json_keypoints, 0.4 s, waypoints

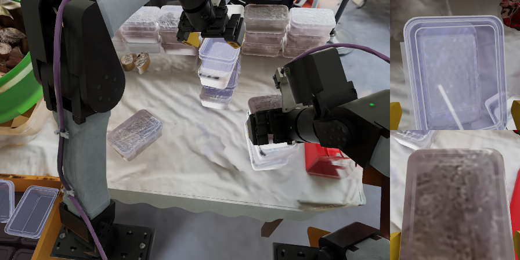R 245 -125 140, 59 15 -79, 25 -97 0, 92. L 436 27 200, 31 -29 -91, -28 -94 20, 93. Camera -85 -8 566, 57 12 -81, 12 -99 -5
{"right": {"points": [174.1, -143.2, 235.0, 230.8, -70.4, 139.8, 259.5, -179.2, 140.2]}, "left": {"points": [399.1, 61.5, 308.8, 419.9, -26.0, 211.3, 451.5, 80.0, 188.4]}}

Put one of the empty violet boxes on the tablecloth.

{"right": {"points": [145.0, -155.3, 292.9, 202.1, -85.4, 195.7, 225.3, -196.0, 195.4]}, "left": {"points": [399.0, 47.4, 297.9, 419.7, -40.3, 200.6, 453.0, 65.3, 178.1]}}
